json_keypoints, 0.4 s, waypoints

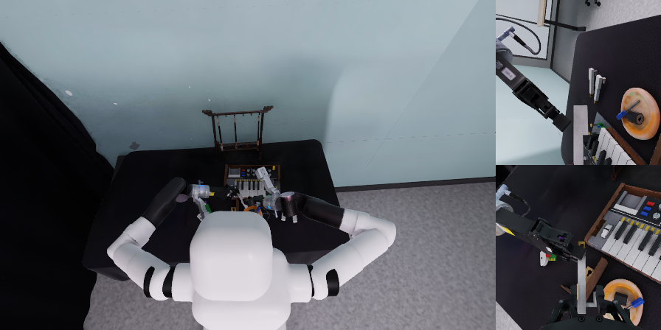R 392 -23 193, 43 61 -67, 53 -77 -36, 25. L 434 32 176, 13 -92 -38, -17 35 -92, 12. Camera -148 -30 1257, 57 1 -82, -1 -100 -1
{"right": {"points": [340.1, -95.8, 272.6, 379.9, -5.5, 200.8, 403.5, -39.9, 184.6]}, "left": {"points": [417.8, 142.5, 221.4, 431.1, 38.1, 161.5, 436.7, 26.8, 191.1]}}

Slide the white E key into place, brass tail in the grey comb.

{"right": {"points": [322.5, -78.2, 303.1, 362.3, -0.3, 217.2, 393.7, -38.4, 211.6]}, "left": {"points": [415.2, 159.5, 204.5, 421.4, 50.2, 154.5, 436.0, 46.7, 167.8]}}
